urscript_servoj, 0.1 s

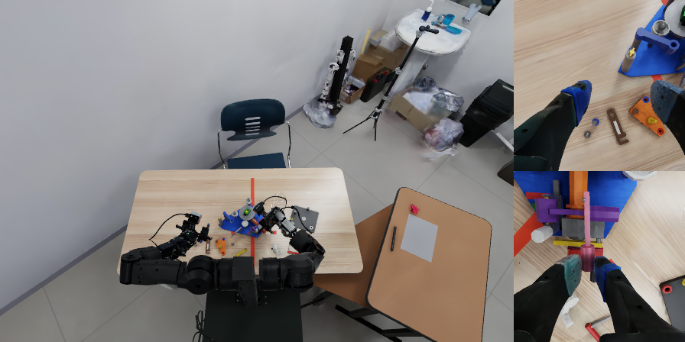R joints 32 25 -49 82 38 9 -72, 304 -67 92, 17 20 -97, 74 -67 -1, 10. L joints 32 -99 16 120 -82 14 -8, 269 219 205, 72 -27 -64, -35 -94 0, 50. Camera -172 -30 1359, 53 0 -85, -1 -100 -1
servoj([0.5583, 0.4369, -0.8616, 1.4320, 0.6688, 0.1548, -1.2563]) # right
rq_move(228) # right
servoj([0.5666, -1.7240, 0.2738, 2.0976, -1.4282, 0.2430, -0.1480]) # left
rq_move(120) # left

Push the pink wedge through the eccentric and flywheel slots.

servoj([0.5994, 0.3809, -0.8818, 1.3545, 0.6525, 0.1827, -1.2378]) # right
rq_move(255) # right
rq_move(116) # left
